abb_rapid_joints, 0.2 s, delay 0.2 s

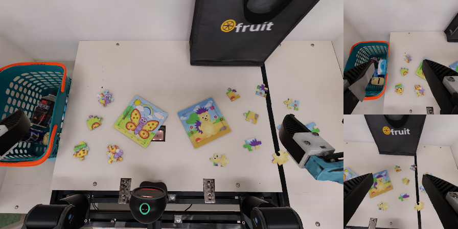R joints 0 42 -67 0 70 -1, 209 -280 315, 75 3 -66, 5 -100 1, 94. L joints -1 42 -67 0 69 1, 211 290 320, 78 0 -63, 1 -100 1, 94. Camera 143 -26 585, 28 1 -96, 1 -100 -1
T_ROB_R: MoveAbsJ [0.4,42.0,-66.5,0.3,70.3,-0.6], vmax, fine, tool0;
T_ROB_R: g_MoveTo 93.8;
T_ROB_L: MoveAbsJ [-1.1,41.8,-66.7,-0.3,68.6,0.6], vmax, fine, tool0;
T_ROB_L: g_MoveTo 93.8;

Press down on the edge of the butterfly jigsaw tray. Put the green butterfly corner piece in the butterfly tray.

T_ROB_R: MoveAbsJ [6.4,41.4,-62.4,-2.5,64.7,0.8], vmax, fine, tool0;
T_ROB_R: g_MoveTo 37.6;
T_ROB_L: MoveAbsJ [-4.3,42.0,-63.2,-0.6,67.0,0.8], vmax, fine, tool0;
